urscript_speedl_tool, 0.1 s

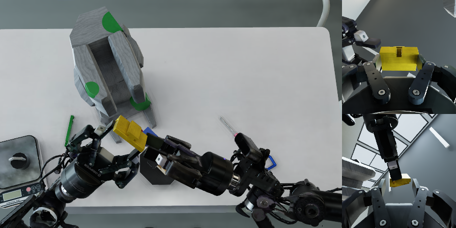R -41 699 139, -88 -35 33, 10 -80 -60, 57. L -82 690 155, 67 -58 45, -73 -44 52, 66. Camera 1183, 0 96 28, 100 0 0

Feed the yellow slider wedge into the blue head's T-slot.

speedl(in_tool([-0.006, -0.071, -0.201, 0.17, 0.12, -0.17]), a=5) # right
rq_move(86) # right
speedl(in_tool([0.000, 0.000, 0.000, 0.00, 0.00, 0.00]), a=5) # left
rq_move(183) # left
